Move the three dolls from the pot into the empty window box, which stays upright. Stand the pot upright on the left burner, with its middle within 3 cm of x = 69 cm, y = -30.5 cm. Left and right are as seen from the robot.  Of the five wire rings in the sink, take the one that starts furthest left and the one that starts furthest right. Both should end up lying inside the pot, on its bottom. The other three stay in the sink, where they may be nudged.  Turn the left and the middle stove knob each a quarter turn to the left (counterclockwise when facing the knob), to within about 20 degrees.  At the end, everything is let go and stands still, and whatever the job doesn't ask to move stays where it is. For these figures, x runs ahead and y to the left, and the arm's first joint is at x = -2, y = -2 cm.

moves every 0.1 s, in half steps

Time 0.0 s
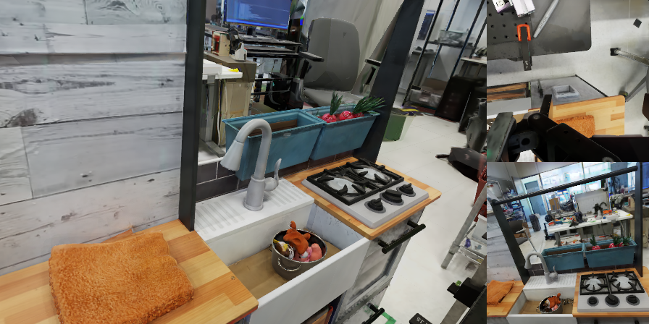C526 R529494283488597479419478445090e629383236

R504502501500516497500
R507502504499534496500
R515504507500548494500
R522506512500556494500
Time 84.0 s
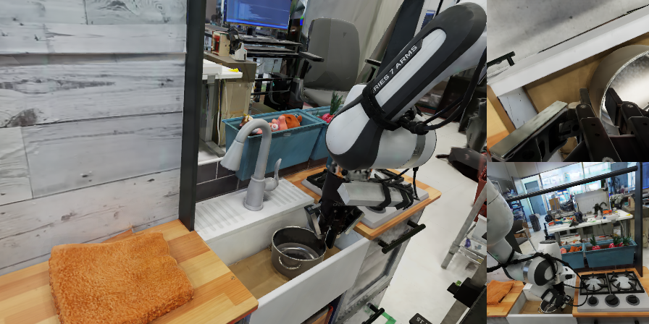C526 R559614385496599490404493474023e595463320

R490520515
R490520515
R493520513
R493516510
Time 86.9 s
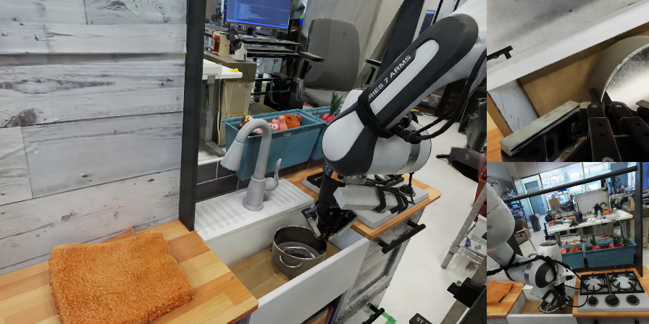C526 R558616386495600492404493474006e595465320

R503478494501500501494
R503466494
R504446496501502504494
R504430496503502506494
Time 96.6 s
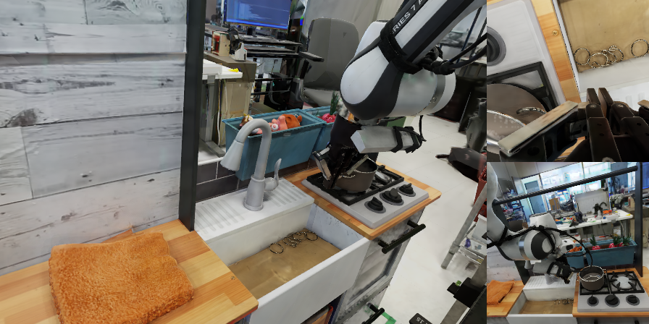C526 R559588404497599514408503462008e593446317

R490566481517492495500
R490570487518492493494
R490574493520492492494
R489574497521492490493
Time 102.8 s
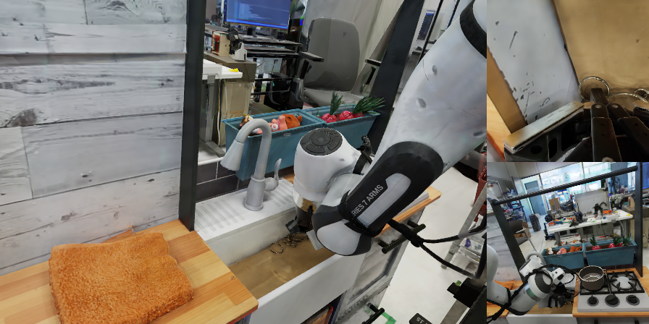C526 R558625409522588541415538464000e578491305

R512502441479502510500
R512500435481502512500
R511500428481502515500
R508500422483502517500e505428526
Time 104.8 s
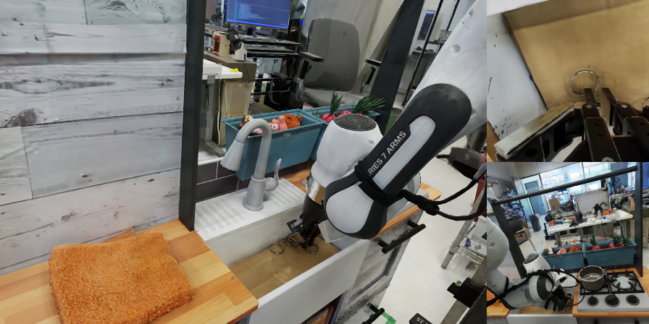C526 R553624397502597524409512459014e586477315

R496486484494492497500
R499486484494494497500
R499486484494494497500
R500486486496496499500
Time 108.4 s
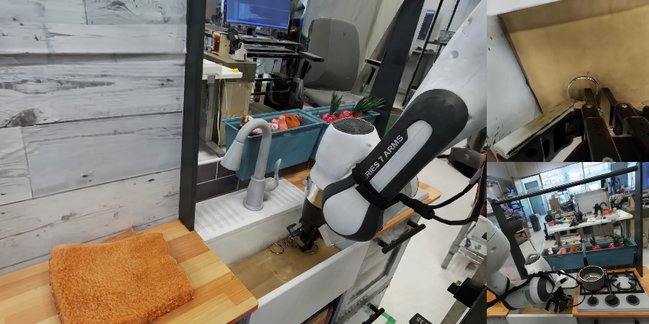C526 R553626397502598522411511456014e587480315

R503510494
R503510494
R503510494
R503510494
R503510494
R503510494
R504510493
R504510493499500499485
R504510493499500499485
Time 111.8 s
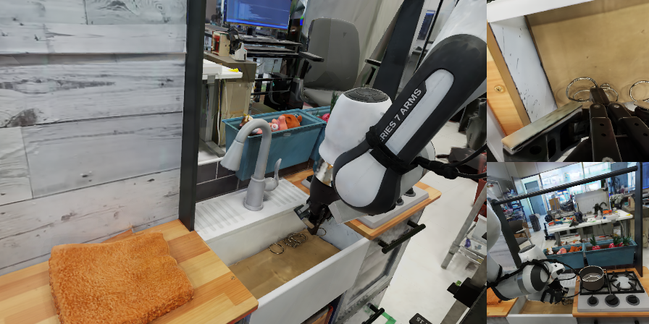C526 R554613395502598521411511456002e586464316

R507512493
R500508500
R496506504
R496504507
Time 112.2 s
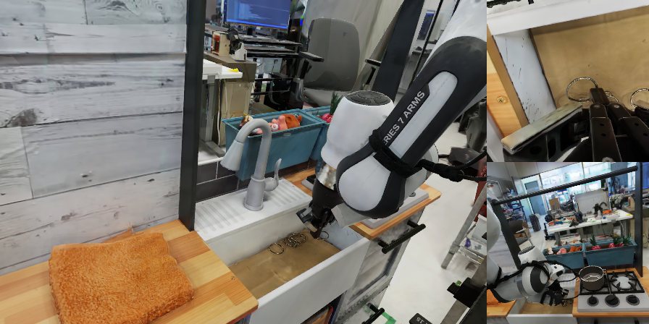C526 R555614393502598521411512456002e586464316

R496504507
R496504507
R496504507
R496504507
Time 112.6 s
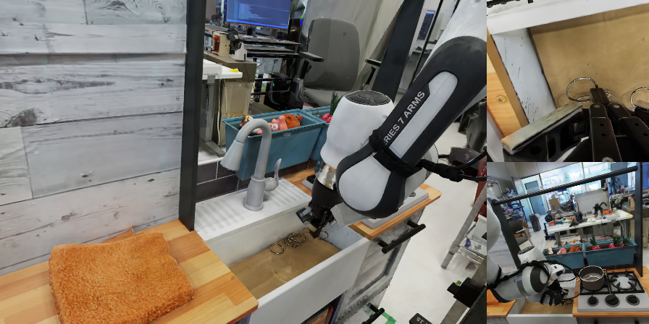C526 R555613394502598521411512456002e586464316

R497504506
R499506504
R500508503
R501506501
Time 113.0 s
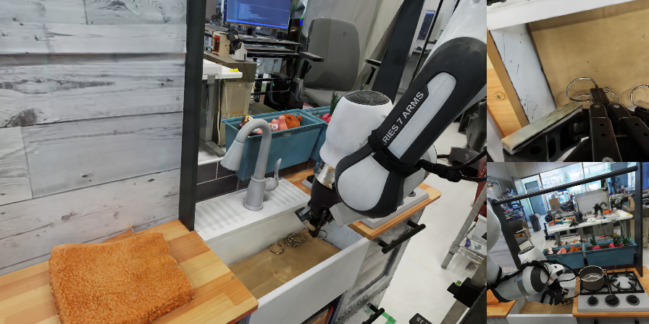C526 R555613394502598522411512456002e586464316

R501504501
hold
hold
hold
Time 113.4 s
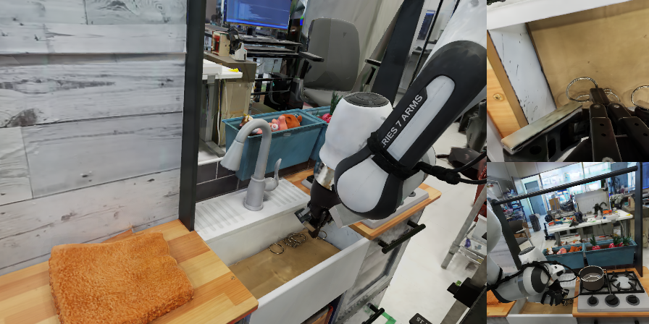C526 R555614395502598522411512456002e586464316

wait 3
R501456504496504501498
R500410511493506501498
R501368516489510503498
R501338513484512504498
R511328506482512504498
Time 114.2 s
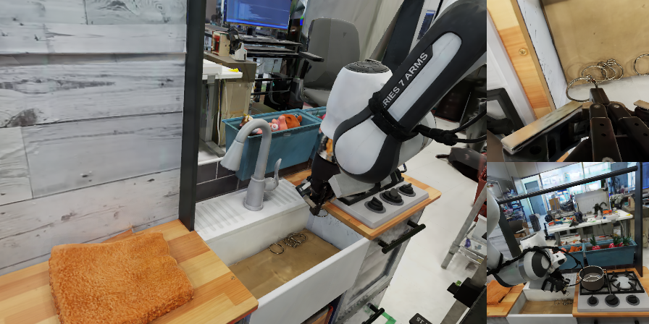C526 R554600402503598521409511461002e588456316

R520330500479512504498
R535350505479510504498
R544368511479508507498
R553402518479506507498
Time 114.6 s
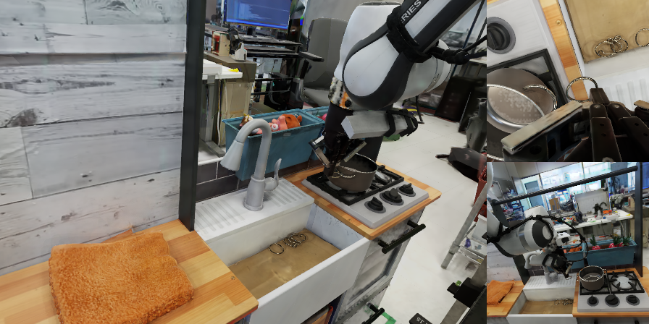C526 R560578408504599515406509467002e595442316

R558430525480506508498
R542458518483504508498
R538480527484502510498
R538494533484502510498
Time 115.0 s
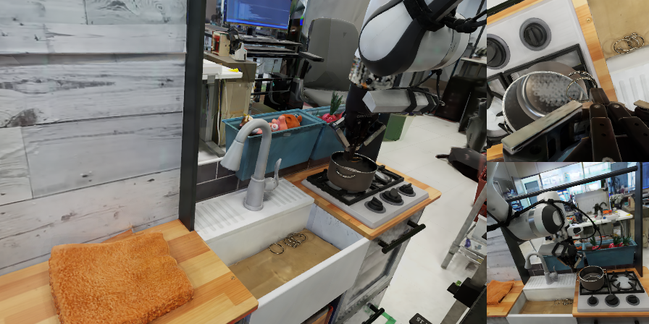C526 R570571413505600508405507471002e602439318

R529500536487502510498
R532516544487502510498
R535530550487502510498
R519530540489500511498
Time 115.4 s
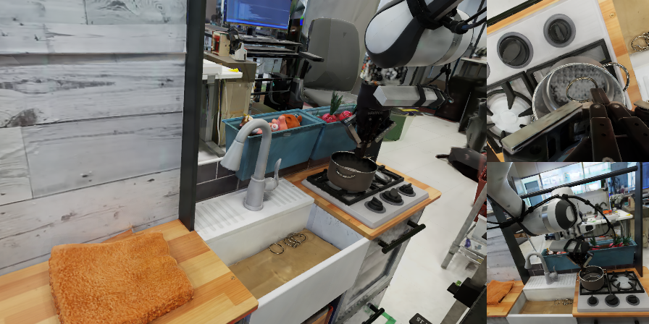C526 R579572420505600504404506474002e605444321

R508552534491500511498
R497564525493498513498
R490568518494498511498
R484566512494498511498
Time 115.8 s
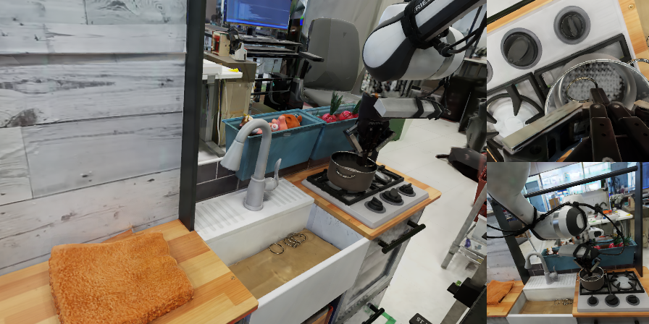C526 R583579423505600502403505475002e607453323

R481556510496496510498
R479544507496496510498
R479534504496496510498
R477526502496496510498
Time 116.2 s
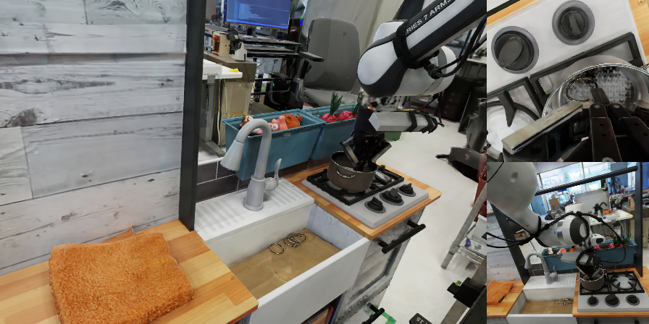C526 R583587424505600501403505476002e607462323

R479520501497496511498
R479520501497496511498
R479520498496496510498
R479520498496496510498
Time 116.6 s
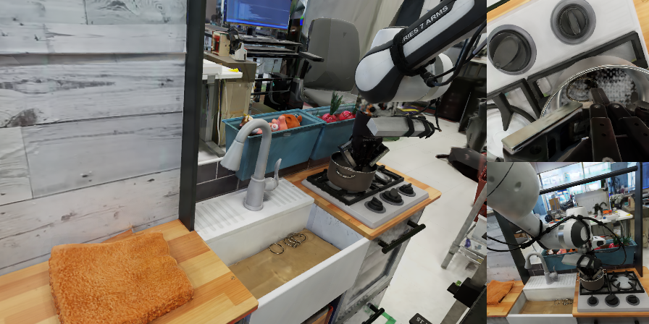C526 R583590424504600501403505476002e607465324

R480516497496496510498
R480510497496496510498
R480504497496496510498
R480500497496496510498
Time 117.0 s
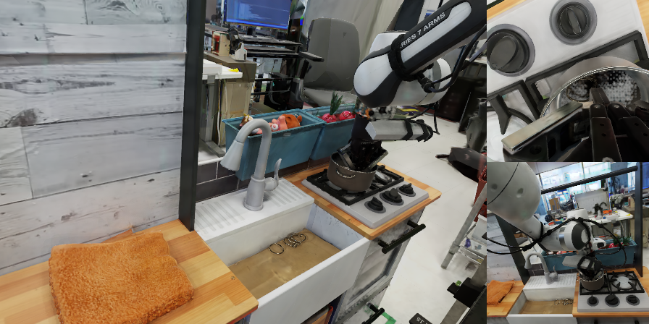C526 R583592425504600501403505476002e607468323

R479498495496496510498
R480500494496496510498
R485500496497496508498
R492502497497498506498
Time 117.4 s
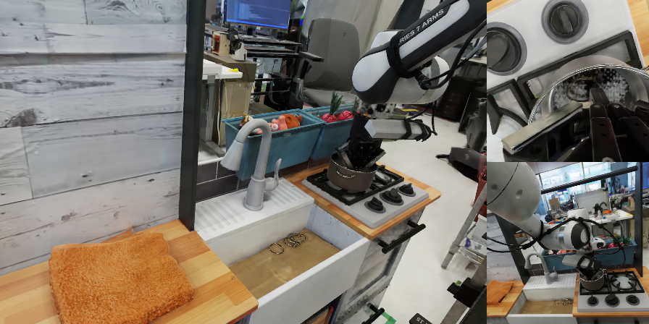C526 R581591424501600500403501474002e607468323

R496502499
hold
hold
hold
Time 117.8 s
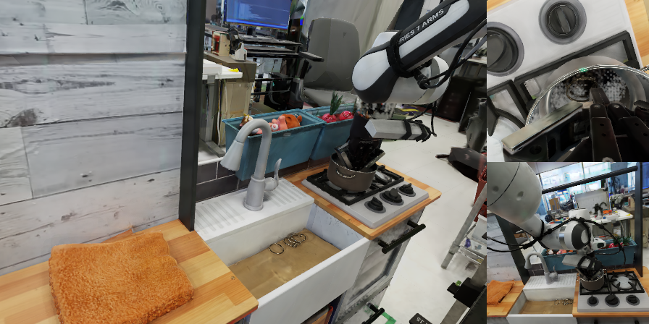C526 R580592424500600499403500474002e607469323

hold
R500498500501500499514
R500498500501500499510
R501498499501500499508
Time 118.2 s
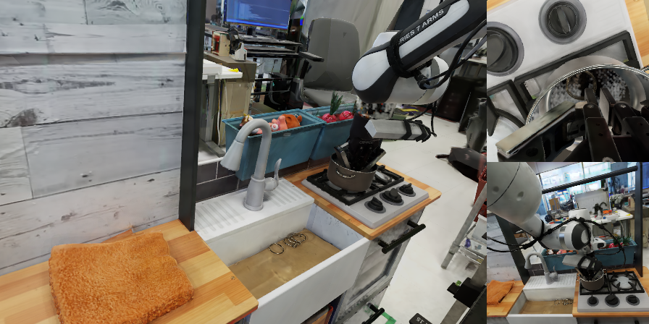C526 R580592424500600499403500474012e607469323

hold
hold
hold
hold
R501468499
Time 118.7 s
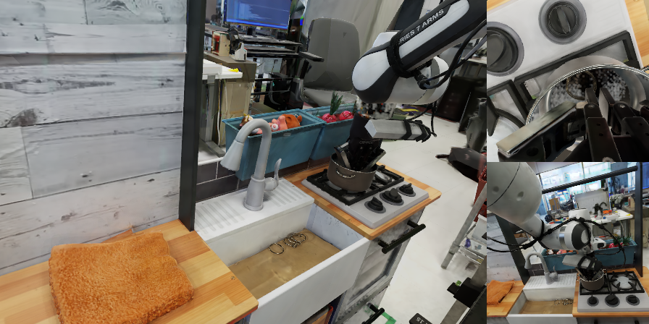C526 R580592424500600499403500474011e607468323

R504438499
R503412494
R503394489
R491402470499496499500
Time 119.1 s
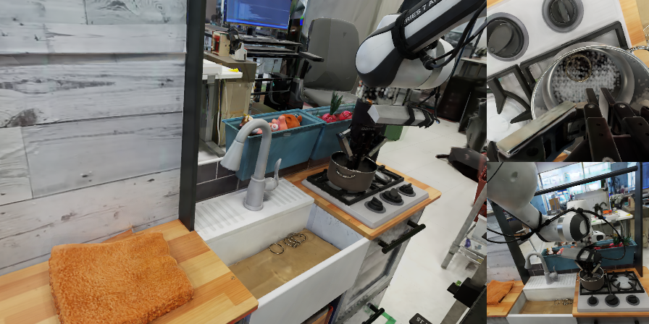C526 R579582426499600501404500474011e607461323

R477418453499492499500
R457448433500488500500
R443472421501484501500
R446486424503484500500
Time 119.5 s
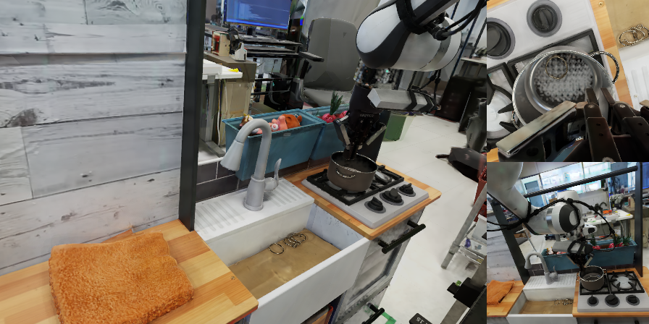C526 R572575420498600502405498469011e605449322

R448500423506482500500
R449508424510480502500
R449512427510478502500
R450520428514478503500
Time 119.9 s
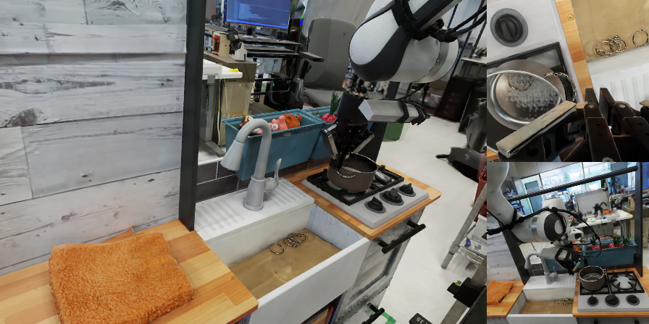C526 R562578411495600506408498461011e602444320

R450526431515478504500
R454530436518478505500
R456538437520478506500
R457544438521478507500
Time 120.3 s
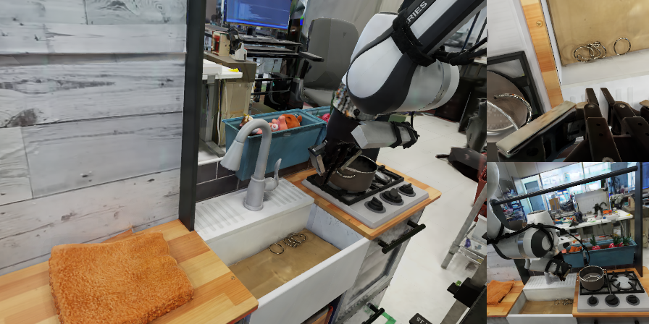C526 R553584402490598514412498453011e599443318

R457548441521480507500
R457558450523480506500
R455566457523482506500
R457570464521484505500
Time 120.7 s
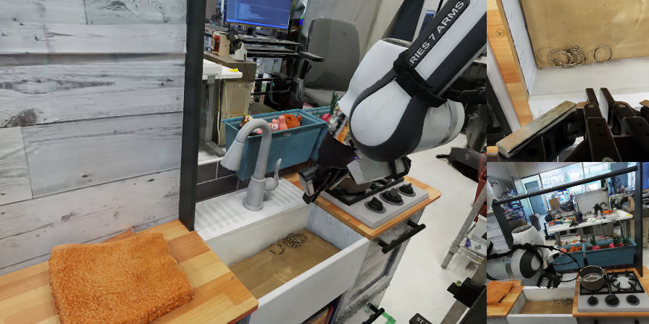C526 R547591394484596522416499446011e595445317

R457578475517486503500
R458584485514490503500
R458584496511492503500
R459586509511496503500
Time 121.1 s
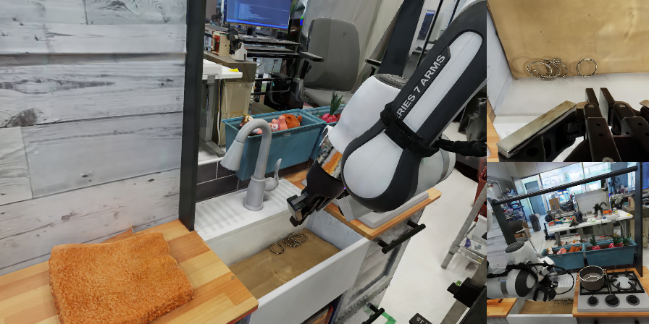C526 R540603388481595526420500440011e589455317

R462582518508498503500
R464576523507500502500
R468566525507500502500
R473556526
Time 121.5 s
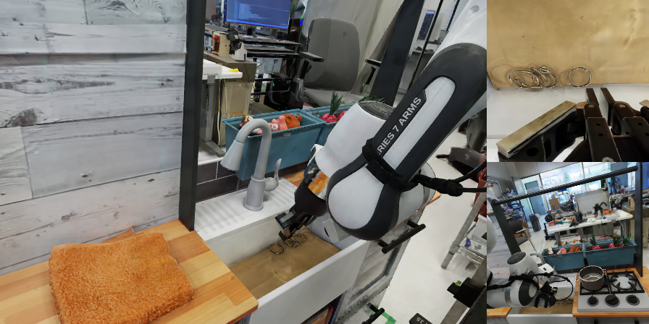C526 R536613388479594527421500439011e586466316

R480542522
R483536522
R487530521
R490530521
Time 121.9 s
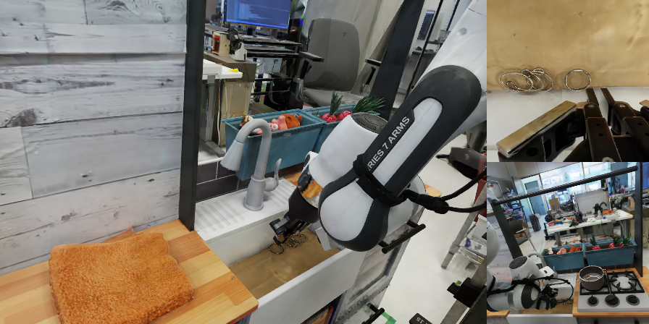C526 R534617389479593529421501439011e586472315

R491530520
R493530518
R491532517
R493528515
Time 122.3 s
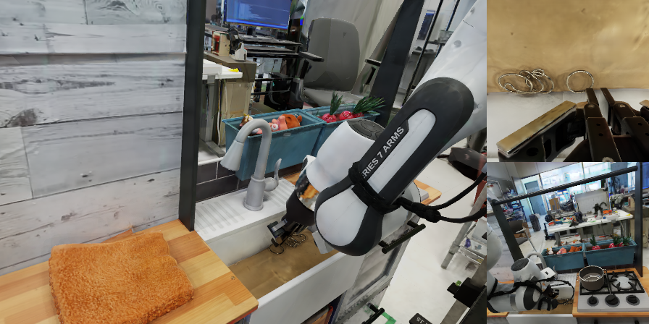C526 R534619390479593529421501439011e586475315

R493522513
R494516508
R496512507
R496510507
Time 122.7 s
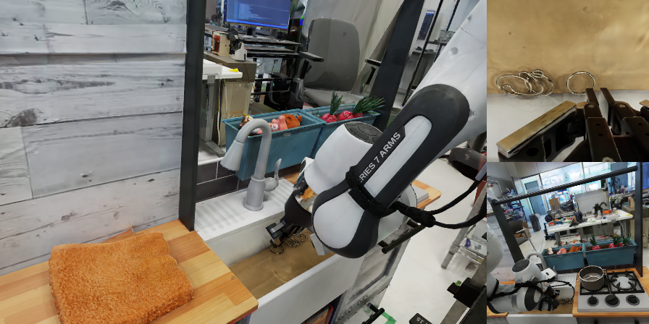C526 R533621391479593530421501439011e586477315

R497508506
R499506504
R500506503
hold
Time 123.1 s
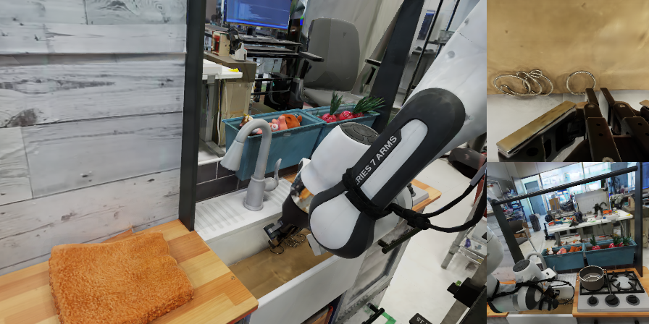C526 R533622392479593530420502440011e586479314

hold
hold
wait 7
R499508501
R497516503
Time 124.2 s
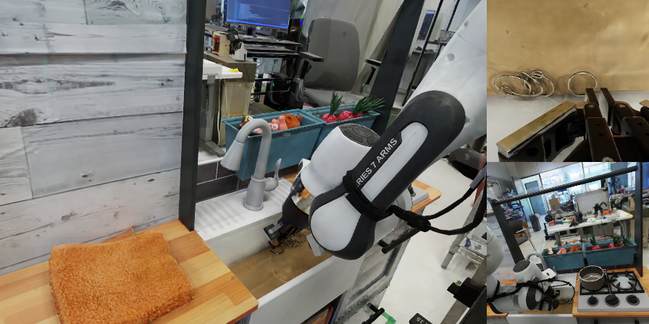C526 R533622392480593530420502440011e586479314

R496516504
R496522504
R494524503
R494522503
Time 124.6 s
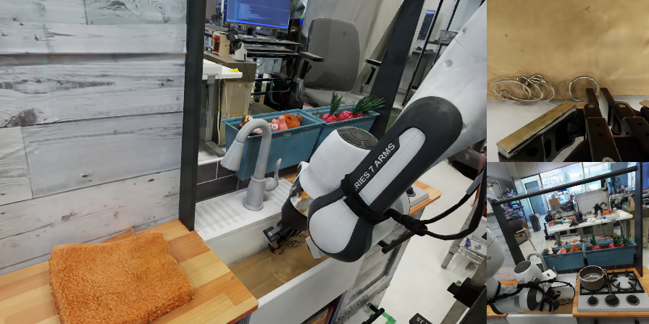C526 R533624392480594529420502440011e586481314

R494522503
R494520503
R494520503
R494520503
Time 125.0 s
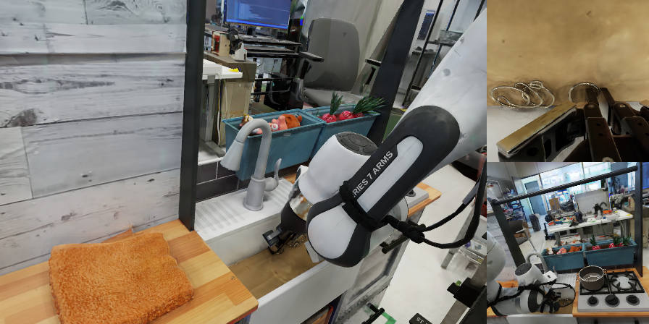C526 R533626392480594529420502440011e586484313

R494516503
R493514501
R494514500
R494514500
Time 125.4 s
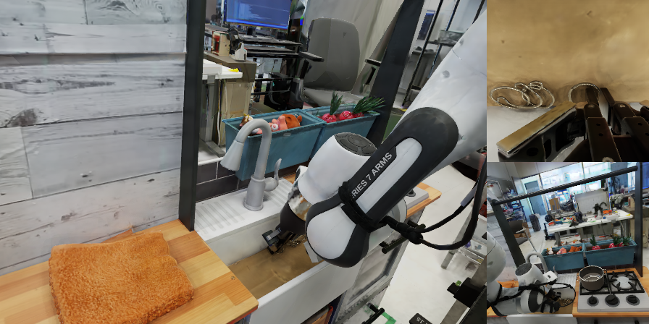C526 R533627393480593530420502440011e586485313

R494514500
R494512500
R496512499
R497512497
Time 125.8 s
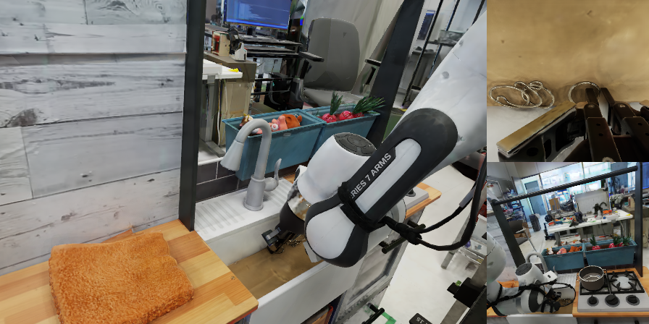C526 R533627393480593530420502440011e586485313

R496512496
R496512496
R497512494
R497512494
R497512494
R497512494499500501488
R497512494499500501488
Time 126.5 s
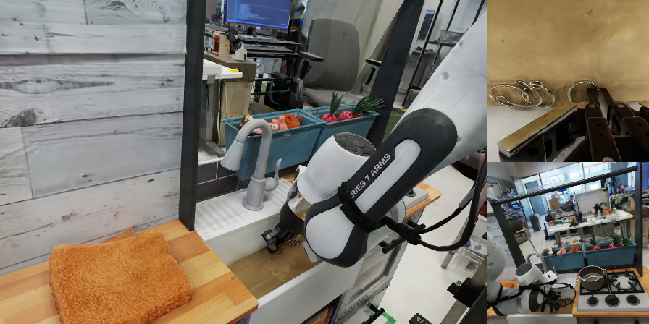C526 R533627393480593530420503440006e586485313

R497512494499500501490
R499514490
R499512490
R499512490
R499512490
R499512490
R499512490
R499512490
R499502490
R500492489
R502474487
R503456483
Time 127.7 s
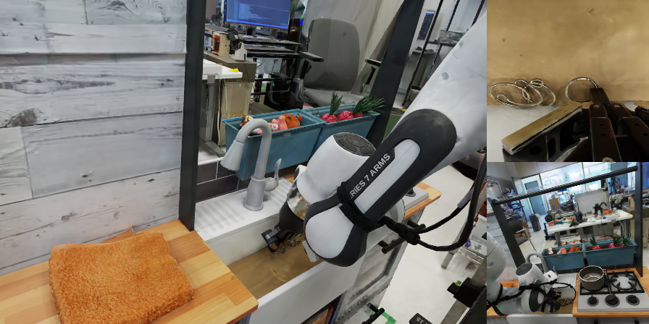C526 R533627394480593530420503440003e586485313

R506430480
R509404478
R509410480
R512426480
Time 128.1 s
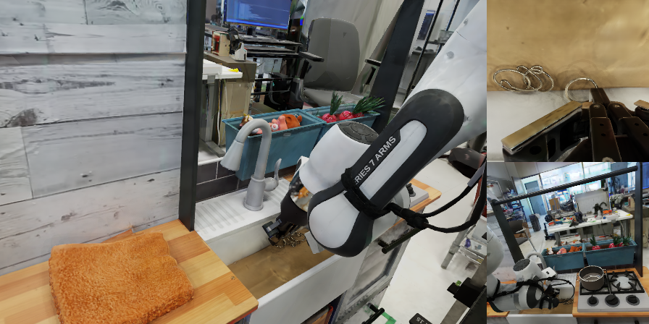C526 R532621393479593530420502439003e586479314

R513446482
R514462480
R512470483
R513476485
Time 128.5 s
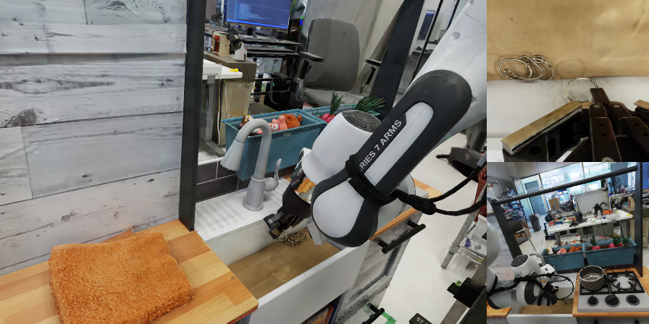C526 R532616393479593531420502440002e585474315

R516486482
R517500480
R514508480
R510512485
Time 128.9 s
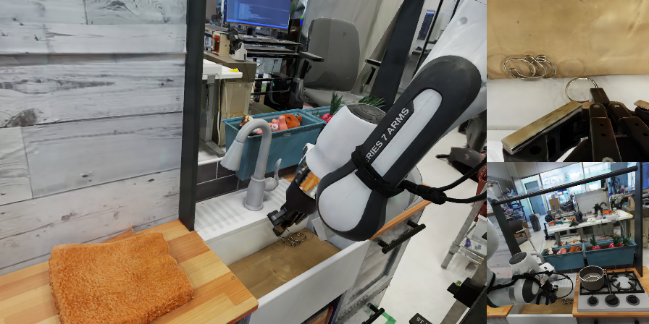C526 R533613392479593530420502440002e585469315

R504512493
R500508500
R496504504
R494502506
R494502506
R494502506
R494502506
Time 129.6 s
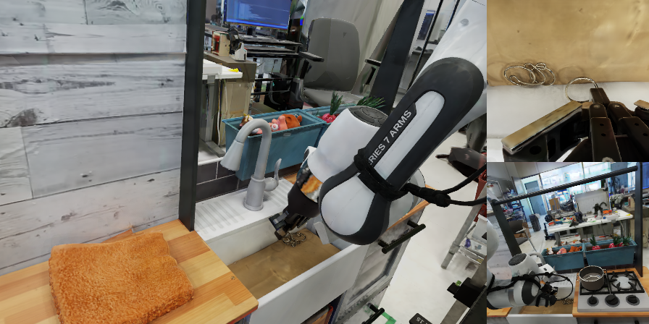C526 R534614390480594529420501440002e585469315

R496504504
R496504504
R499506504
R500506503
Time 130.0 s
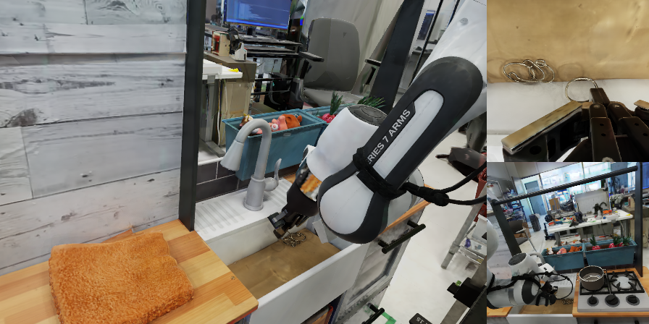C526 R533614391479593530420502440002e585469315

R501506501
R501506501
R501504501
hold
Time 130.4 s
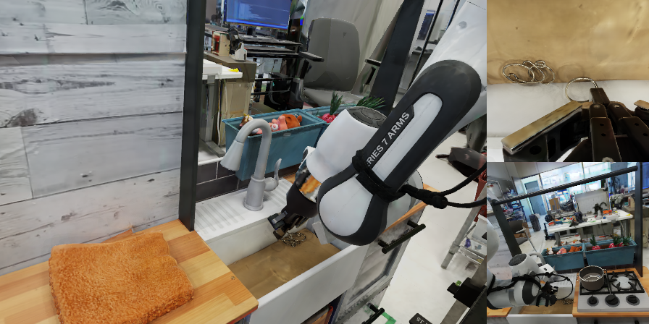C526 R533614391479593530420502440002e585470315

hold
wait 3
R524462505497498497498
R546424513496496496498
R568386518493496496498
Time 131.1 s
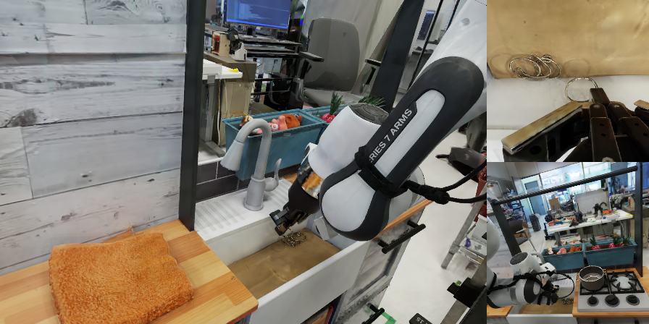C526 R536611394480593531420502440002e587467316

R583360514489494494498
R589348506485492493498
R585344499485490493498
R579348498485488493498
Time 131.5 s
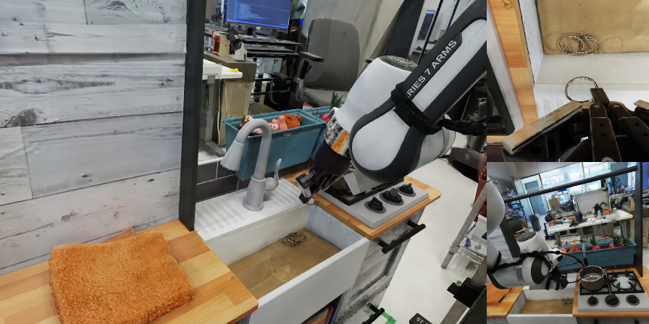C526 R546596401482594529420503440002e596454319

R576356501485486493498
R573374513485486493498
R573392524485486493498
R569422534486486494498
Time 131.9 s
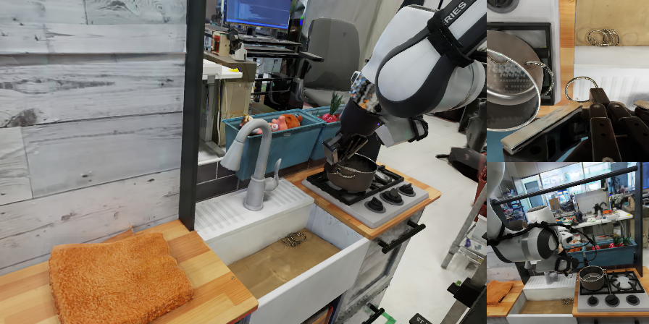C526 R560576409485596522422502438002e608439320

R562448541487486496498
R543468536490488498498
R539486543492490500498
R536498552492490500498
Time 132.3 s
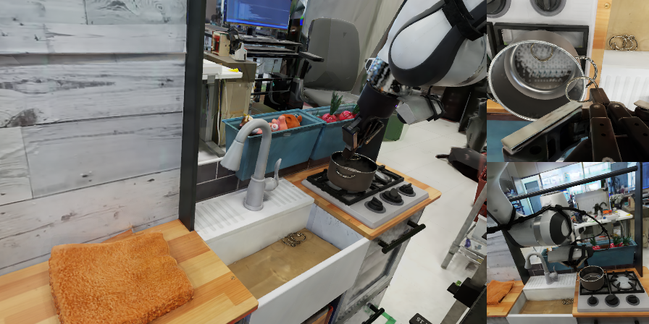C526 R570571416488598518423502436002e615438321

R527504551493490501498
R527518560491490503498
R527528566493490504498
R515526553494492506498
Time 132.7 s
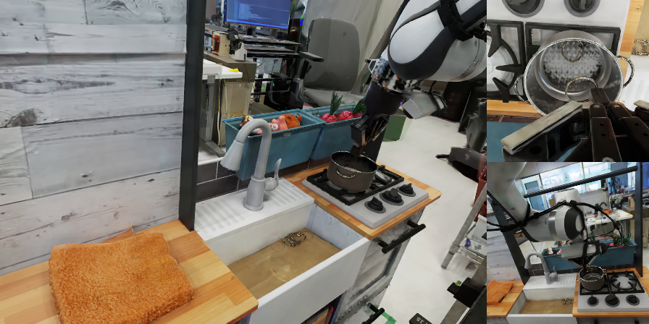C526 R578573424491598515425503434002e618444323

R503544547496492507498
R492556538496494507498
R484560532496494507498
R478560527497494508498
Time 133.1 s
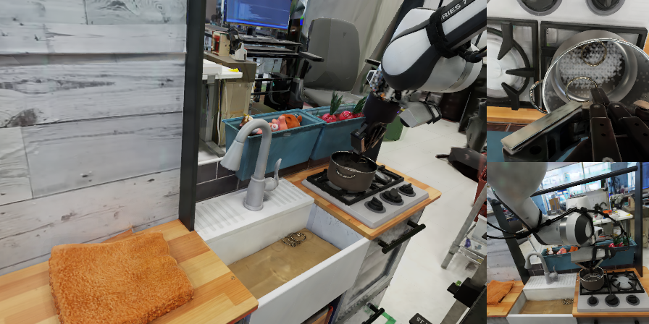C526 R581580429491599513425502434002e618455325

R474552519497494508498
R471542514497494508498
R472530511498494507498
R473522509498494507498
